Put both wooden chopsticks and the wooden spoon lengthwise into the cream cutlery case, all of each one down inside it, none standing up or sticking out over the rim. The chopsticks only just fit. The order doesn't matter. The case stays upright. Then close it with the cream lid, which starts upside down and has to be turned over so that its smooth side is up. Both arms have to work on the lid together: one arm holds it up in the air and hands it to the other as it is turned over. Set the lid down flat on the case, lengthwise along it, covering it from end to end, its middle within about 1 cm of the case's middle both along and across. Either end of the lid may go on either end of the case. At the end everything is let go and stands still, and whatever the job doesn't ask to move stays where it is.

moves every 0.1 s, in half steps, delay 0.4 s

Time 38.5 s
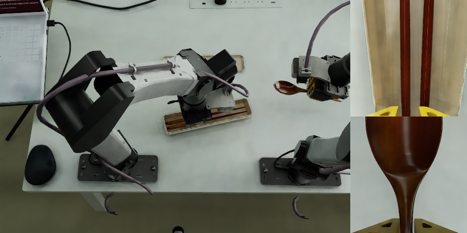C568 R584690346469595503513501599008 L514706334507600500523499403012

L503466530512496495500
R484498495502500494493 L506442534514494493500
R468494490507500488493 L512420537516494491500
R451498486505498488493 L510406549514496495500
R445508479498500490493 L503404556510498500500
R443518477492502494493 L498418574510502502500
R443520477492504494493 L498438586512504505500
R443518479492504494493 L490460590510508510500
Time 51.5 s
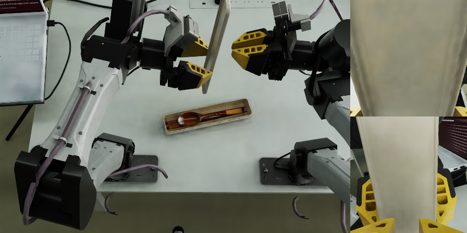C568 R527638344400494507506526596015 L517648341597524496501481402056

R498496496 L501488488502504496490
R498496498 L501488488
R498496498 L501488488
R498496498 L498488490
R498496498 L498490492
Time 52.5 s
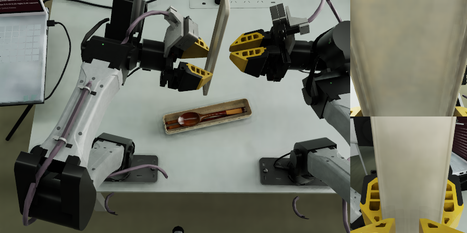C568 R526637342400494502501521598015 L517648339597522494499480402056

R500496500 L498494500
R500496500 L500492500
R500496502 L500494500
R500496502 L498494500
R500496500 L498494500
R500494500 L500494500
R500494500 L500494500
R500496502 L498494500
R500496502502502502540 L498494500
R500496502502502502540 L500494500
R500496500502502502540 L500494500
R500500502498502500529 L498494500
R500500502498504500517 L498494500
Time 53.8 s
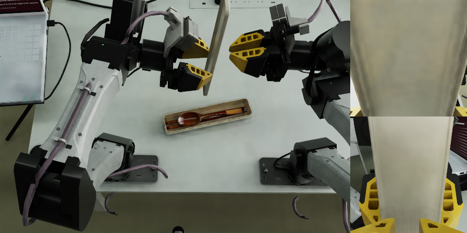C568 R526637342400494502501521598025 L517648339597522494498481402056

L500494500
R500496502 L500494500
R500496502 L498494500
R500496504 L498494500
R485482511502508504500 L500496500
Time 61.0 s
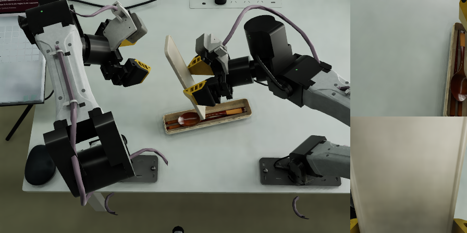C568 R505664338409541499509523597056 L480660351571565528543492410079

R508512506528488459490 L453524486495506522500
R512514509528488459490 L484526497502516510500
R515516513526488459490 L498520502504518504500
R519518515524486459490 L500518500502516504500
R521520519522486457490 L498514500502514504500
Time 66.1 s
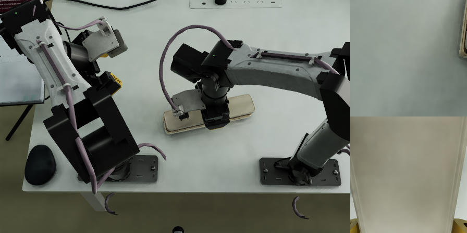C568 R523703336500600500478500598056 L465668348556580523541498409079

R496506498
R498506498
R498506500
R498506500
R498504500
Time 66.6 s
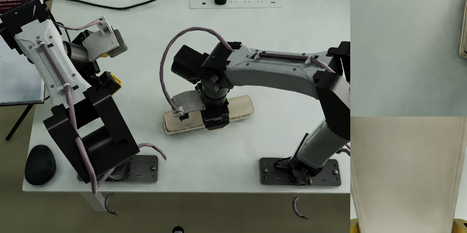C568 R523705337500600500478500598056 L465668348556580523541498409079

hold
hold
hold
R500500500500500500521
R500500500500500500521
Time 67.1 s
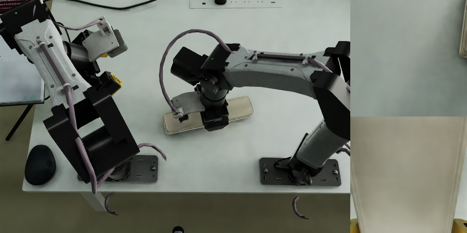C568 R523706336500600500478500598056 L465668348556580523541498409079

R500500500500500500513
hold
hold
hold
R496482510504502504500
R491466520506506510500
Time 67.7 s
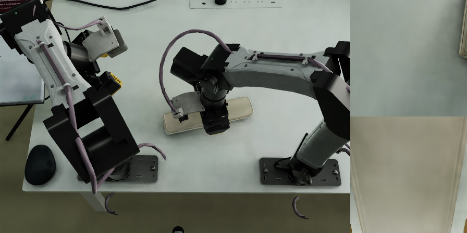C568 R523706336500600500478500598075 L465668348556580523541498409079

R497442528508508510500
R500420532508512510500
R510392543509514514500
R522380547509516518500
R540384548509518522500
R552394549509516524500
R562406545509514524500
R564416541509510524500
R562422535509508522500
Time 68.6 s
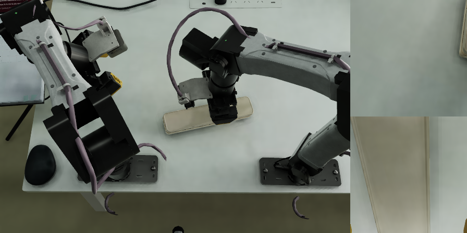C568 R527693340499600500486500599075 L465668348556580523540498409079

R563426531509508522500
R557432527509506520500
R549438522509504518500
R533448518509500516500
R510470508505492512500
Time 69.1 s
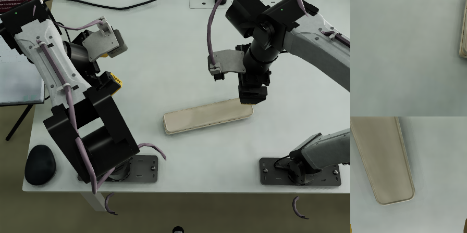C568 R542680347488599502501498600075 L465668348556580523540498409079

R494486502504486510500
R488496497502484508500
R488502495498486506500
R492506496496488504500
R490504494498486506500
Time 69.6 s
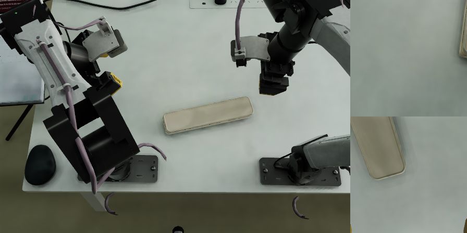C568 R550675350481598502504499600075 L465668348556580523540498409079

R488500493500482508500
R486496493502480510500
R486496493502480510500
R490500496502484508500
R492504496500488506500
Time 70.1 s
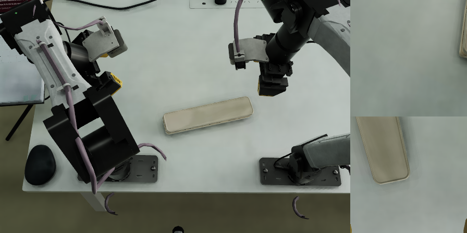C568 R549676349479598498497501600075 L465668348556580523540498409079

R494504496500492504500
R496502498
hold
hold
hold
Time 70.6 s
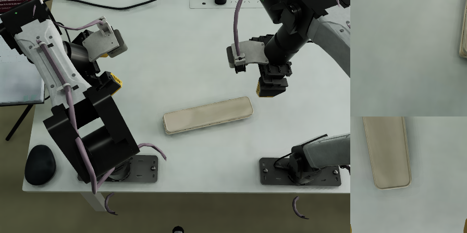C568 R547676349476597496489501599075 L465668348556580523540498409079

hold
hold
hold
hold
hold
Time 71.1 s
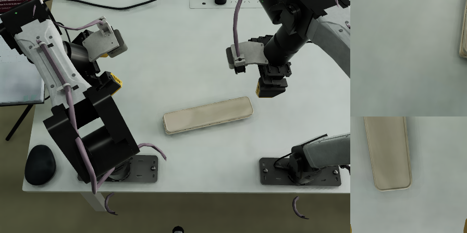C568 R547676348475597496488501599075 L465668348556580523540498409079

hold
hold
hold
hold
hold
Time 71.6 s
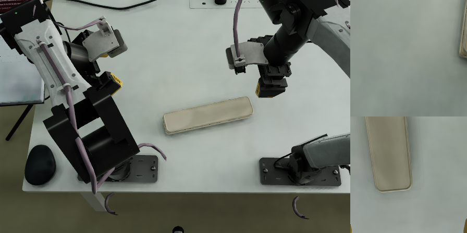C568 R547676348474597496487501599075 L465668348556580523540498409079

hold
hold
hold
hold
hold
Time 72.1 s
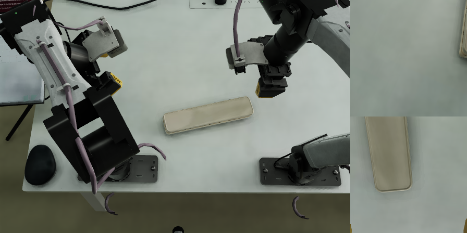C568 R547676348474597496487501599075 L465668348556580523540498409079

hold
hold
hold
hold
hold
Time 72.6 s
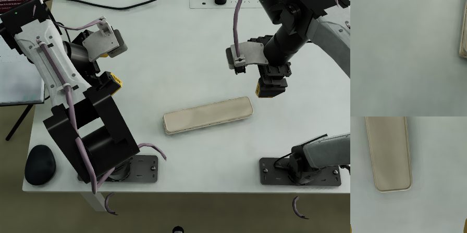C568 R547676348474597496487501599075 L465668348556580523540498409079

done
